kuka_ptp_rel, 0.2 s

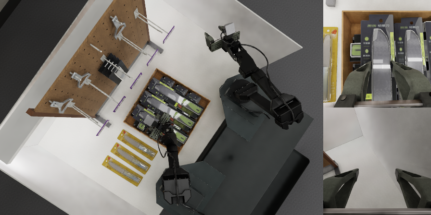R joints -29 -37 60 3 10 3, 288 -433 272, 75 -35 -56, -48 -87 -9, 69. L joints -50 11 46 62 25 -109, 281 83 90, 49 -1 -87, 6 -100 4, 38. Camera 251 54 1436, 3 -4 -100, -82 -57 0

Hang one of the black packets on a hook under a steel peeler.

L: PTP_REL {A1 0.22, A2 -0.52, A3 -0.32, A4 -2.44, A5 0.34, A6 2.31}
L: GRIP(0.0)
